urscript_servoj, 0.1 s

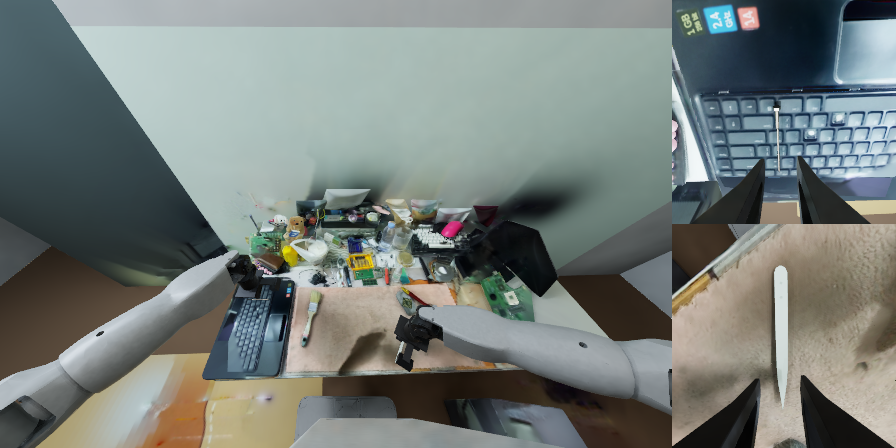R joints -41 -59 89 117 41 -7 67, 324 -190 36, 0 0 -100, 51 86 0, 29. L joints 16 61 -40 -103 -26 28 76, 461 357 95, 0 0 -100, -100 4 0, 24. Torso joints -205. Base. Camera 157 59 801, 69 0 -72, 0 -100 0
servoj([-0.7221, -1.0313, 1.5582, 2.0426, 0.7158, -0.1299, 1.1672]) # right
rq_move(172) # right
servoj([0.2844, 1.0699, -0.6941, -1.7969, -0.4534, 0.4831, 1.3267]) # left
rq_move(188) # left
set_torso([-0.205])
set_base([0.000, 0.000, 0.0000])

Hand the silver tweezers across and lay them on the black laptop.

servoj([-0.7172, -1.0230, 1.5583, 2.0328, 0.7207, -0.1299, 1.1611]) # right
rq_move(171) # right
rq_move(186) # left
set_base([0.000, 0.000, -0.0001])
